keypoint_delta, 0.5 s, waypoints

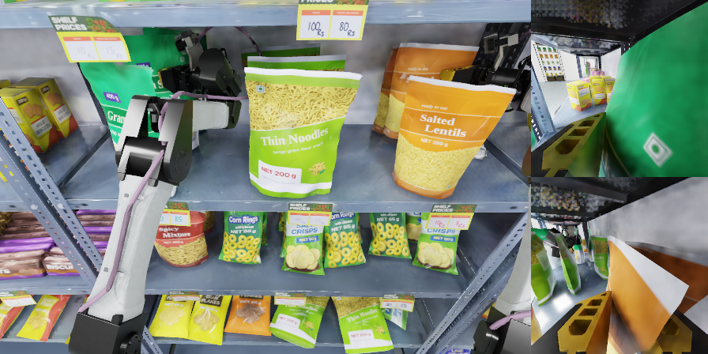R 444 217 689, -84 0 55, 55 -3 84, 25. L -247 208 702, -93 -10 36, 37 -6 93, 41. Camera 427, -1 62 79, 100 1 0

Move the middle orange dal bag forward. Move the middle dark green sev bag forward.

R500497500503499505497500495 L499479496503488499504494512
